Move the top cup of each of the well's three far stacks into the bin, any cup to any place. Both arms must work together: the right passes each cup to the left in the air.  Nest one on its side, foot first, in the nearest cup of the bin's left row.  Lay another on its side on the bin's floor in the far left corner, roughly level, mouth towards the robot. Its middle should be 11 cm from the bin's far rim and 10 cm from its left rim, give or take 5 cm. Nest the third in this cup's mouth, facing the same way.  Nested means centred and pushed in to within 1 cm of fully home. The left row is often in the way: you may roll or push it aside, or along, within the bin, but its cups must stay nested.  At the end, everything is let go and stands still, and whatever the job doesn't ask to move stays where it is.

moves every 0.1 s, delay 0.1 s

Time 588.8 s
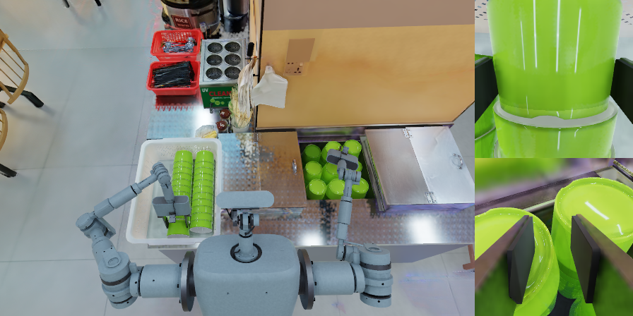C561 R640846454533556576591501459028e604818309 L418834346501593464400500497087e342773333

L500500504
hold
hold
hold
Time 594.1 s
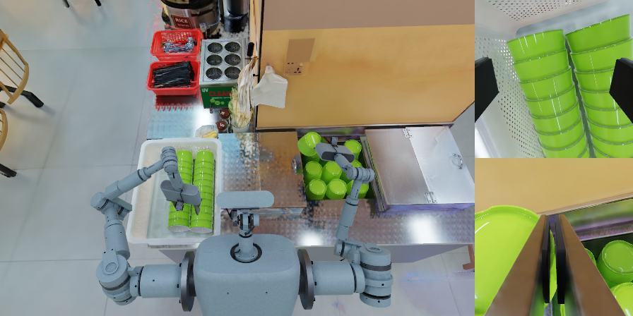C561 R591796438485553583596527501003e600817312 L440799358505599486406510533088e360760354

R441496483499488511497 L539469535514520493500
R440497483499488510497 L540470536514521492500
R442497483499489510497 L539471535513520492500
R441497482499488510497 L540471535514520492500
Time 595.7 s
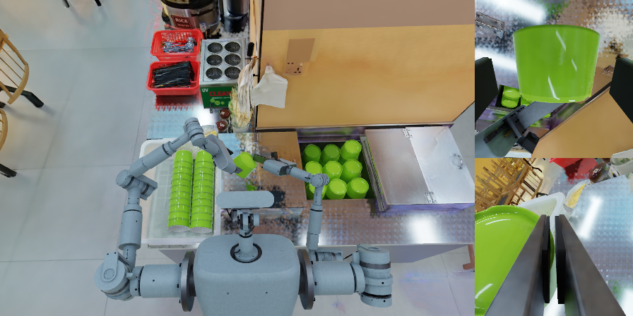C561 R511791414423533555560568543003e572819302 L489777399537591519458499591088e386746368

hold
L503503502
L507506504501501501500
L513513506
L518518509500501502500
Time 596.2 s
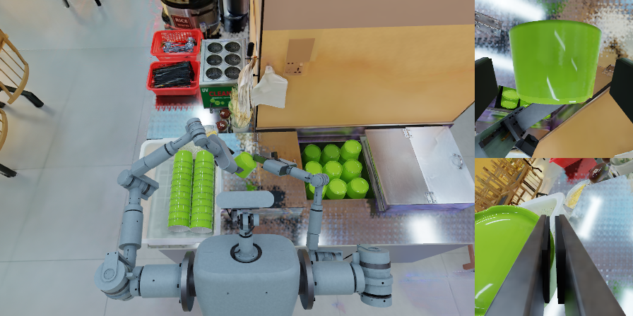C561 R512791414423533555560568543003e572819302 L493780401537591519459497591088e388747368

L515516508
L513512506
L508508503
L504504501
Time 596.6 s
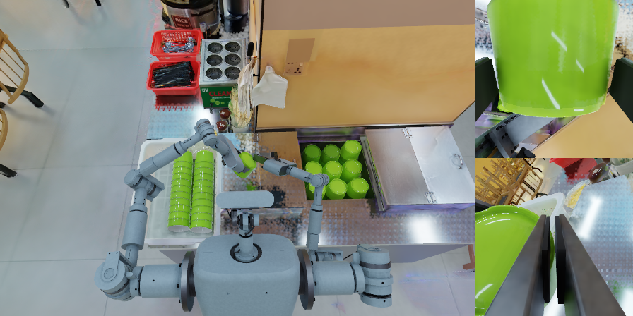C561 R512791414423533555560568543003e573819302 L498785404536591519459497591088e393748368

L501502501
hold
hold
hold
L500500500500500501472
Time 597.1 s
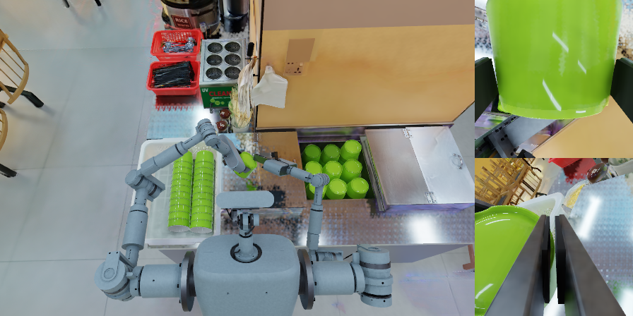C561 R512791415424533556560567543003e573819302 L498785404536591519459497591088e394748368

L500500500500500501472
L500500500500500500473
L500500500500500500473
L500500500500500500473
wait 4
R500500500500500500540
R500500500500500500540
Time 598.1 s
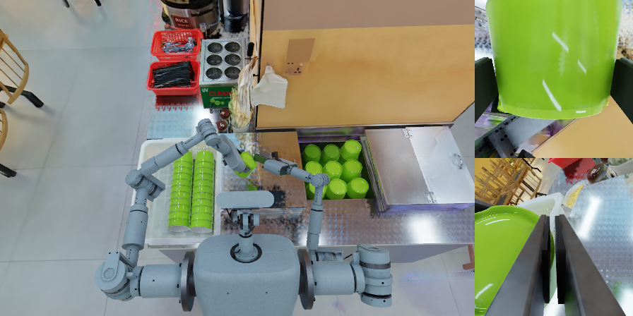C561 R512791415424533556560568543017e573819302 L498786404535592519459497591087e394748368

R501501500500500500540
R500501500500500500540
R500500500500500500534
R500500500500500500515
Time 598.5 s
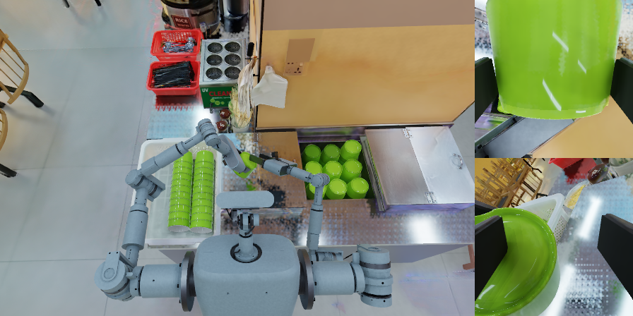C561 R512791415424532556560568543079e573819302 L498786404535592519459497591087e394748368

hold
hold
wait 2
R505495502
R510490504
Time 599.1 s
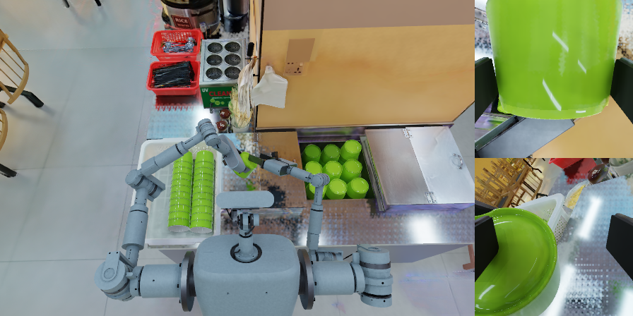C561 R512790415423532555560568543087e574818303 L498786404535592519459497591087e394748368

R523489510501501498500 L494500501499498501490
R536493514501503496500 L488501502498496502490
R549503518501506493500 L475502504495492503490
R557512521501507490500 L463502506493488503490
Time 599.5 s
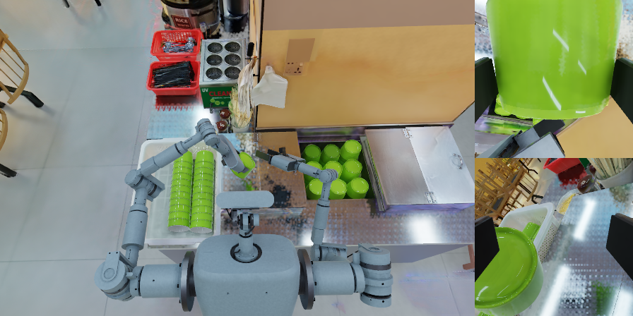C561 R526788420428536559565564541087e580818308 L493787404531593517454500589087e391748368

R561515522502508489500 L450503509492485504490
R559515521502508490500 L443503510491483506490
R559516520501507490500 L442503511491482506490
R561515521502507490500 L441503511490482506490
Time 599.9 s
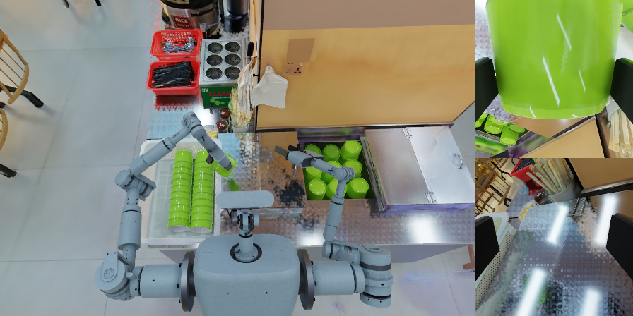C561 R549794428439544566577553535087e591818311 L473788408521597512436505576087e383746367

R559515521502508490500 L441504510490482505490
R561516521501508490500 L440504510490482505490
R561515521501508490500 L440506510491483506490
R560515521502508490500 L441507510491483506490
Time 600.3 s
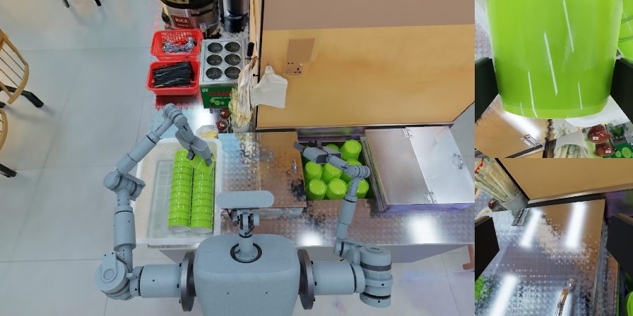C561 R578801438457551574589538526087e604816313 L444790413510599500415509553087e373745364

R559515520502507490500 L443509510491483505490
R559516520501507490500 L443512510492484505490
R559515520501508490500 L443514509492485505490
R558514520501507490500 L443515509492485504490
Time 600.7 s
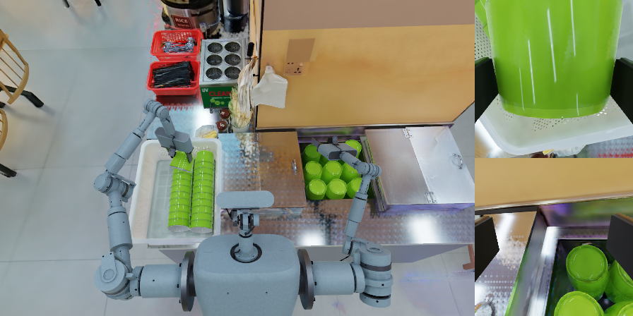C561 R600807446471554579595525517087e612815313 L422795417504599490406507532087e366743362

R558515520502507490500 L443516509492486504490
R561515520502508490500 L443516509492486505490
R556516519501507490500 L451514508493487504490
R553518518501507491500 L459512506494489503490
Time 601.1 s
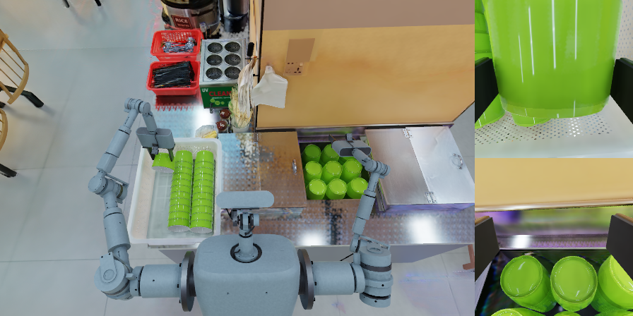C561 R626814455489555583599510507087e619812314 L398802420501598478401503511087e362742361

R540524513501505494500 L472507504496493503490
R529531509500503496500 L483504503498496502490
R515534505 L493501502
R506535502
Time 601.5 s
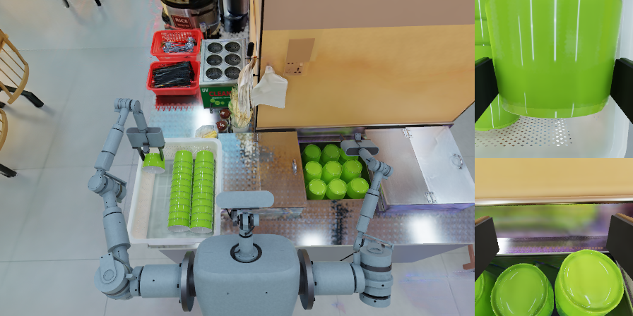C561 R642824461500554584600500500087e622811315 L387805422499596473400500501087e363741361

R503525500
R501516499
R500508500
R500503500
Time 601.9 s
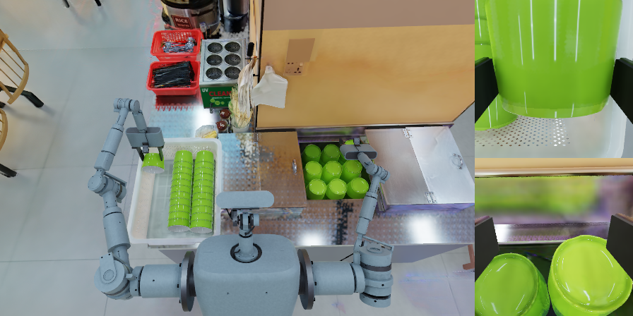C561 R644833461500554584600500500087e622812313 L387805422499596473400499500087e363741361

hold
hold
hold
R500508500500500499460 L501505500
R499517500500500500460 L501509500
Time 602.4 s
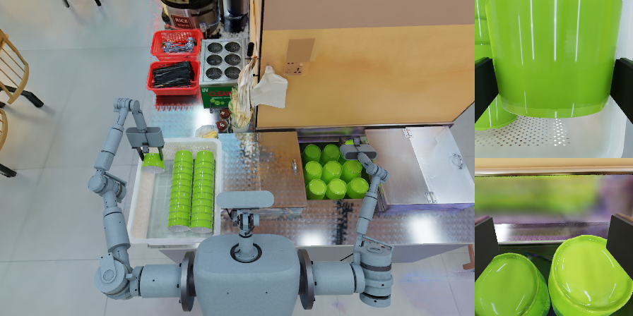C561 R645834461501554584600499500070e622812312 L387805422499596473400500501087e363742361

R499523500500500500462 L501520501
R499526500500500500480 L502529502499499500490
R499521499499500500492 L503537502
R499515499 L503542503498500500490
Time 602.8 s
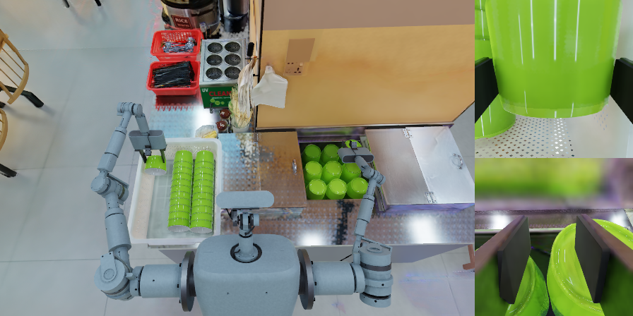C561 R644844461500554584600500500034e621813311 L388814423500596473400500500087e365745361

R500510500 L503538501
R500507500 L503532500
R500506500 L501524500
R500504500 L500517499
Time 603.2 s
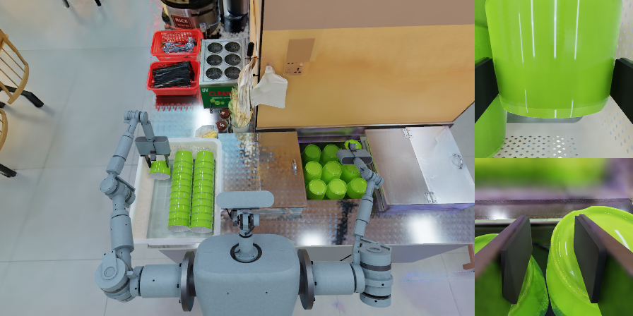C561 R644847461501554584600499500033e620814311 L389829424500596472400500500087e370751362

R500502500 L501511499
L500506499
L500503500
hold
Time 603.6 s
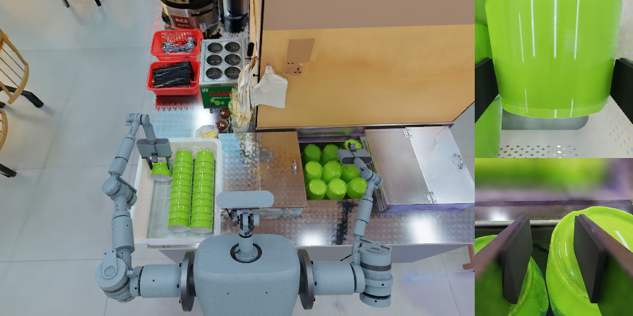C561 R644847462501553585600499500033e620814311 L389833424500596471400500500087e371753362

hold
hold
hold
R500501500500500501467 L500500500499499500514
R499499500500500501467
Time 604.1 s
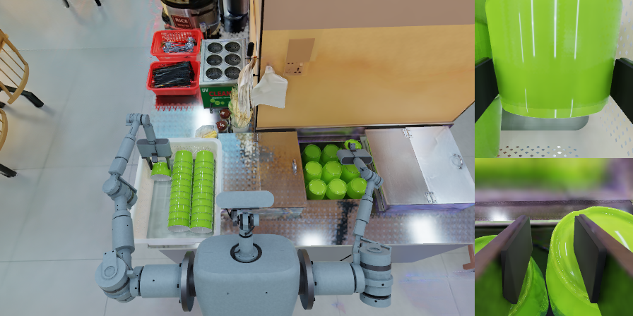C561 R644847462501553585600499500024e620814311 L389833424500596471400500500087e371753362

R499500499500500500484
hold
R500495500 L500495499
R500489500 L500489499
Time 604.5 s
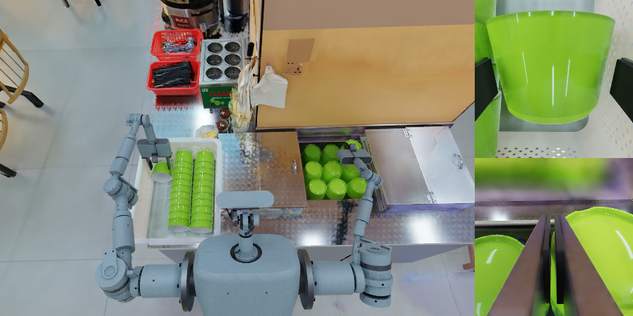C561 R644847461500554584600500500002e621814311 L389833424500596471400500500088e371752362

R499475500 L501477498
R499464499 L501467496
R498453498502500500498 L503459493
R496445496504500500498 L506454490
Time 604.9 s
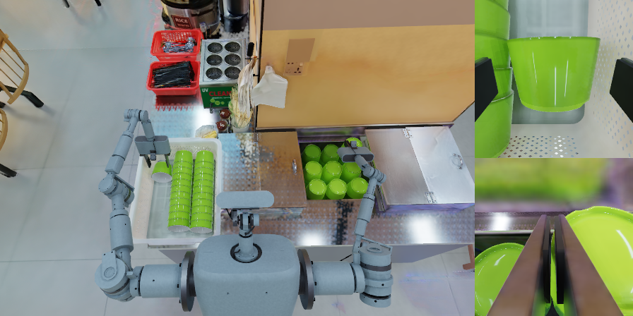C561 R642837460500555584600500500002e621813312 L390822422499596470400499500088e368749362

R495446494504500500498 L505465493
R495449494504500500498 L503477496
R496464496 L501489497
R498477498 L500497500
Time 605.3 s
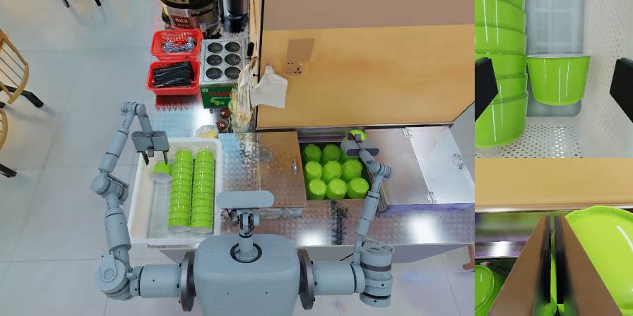C561 R639815458499550586600501501002e622812312 L391809419500596471400500500088e364744361

R499490499
R500497500
hold
hold
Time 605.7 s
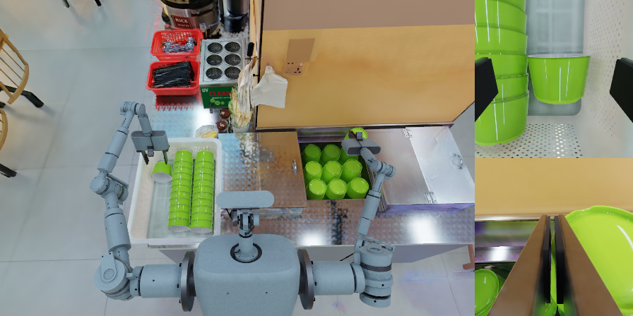C561 R639812458499550587600501501002e623812313 L391808419500596471400500500088e363744361

R494496498 L504498499501502499500
R488493496500500502498 L508497498502503499500
R475486491499498504498 L517493496504506498500
R462480487499497505498 L525489494505509497500
R453475484499497507498 L534485491507512496500
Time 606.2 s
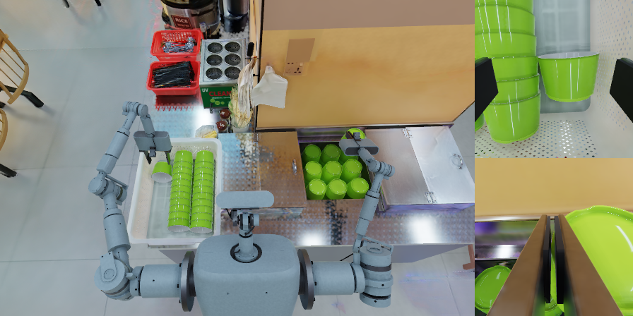C561 R632807454496551586600504502002e621812314 L397806418500597475400502507088e362745360

R446473481497497508498 L541482489509514495500
R444476481497496508498 L544481488509516494500
R443479481498496508498 L545480488509516494500
R441483480498496508498 L546480488510516494500
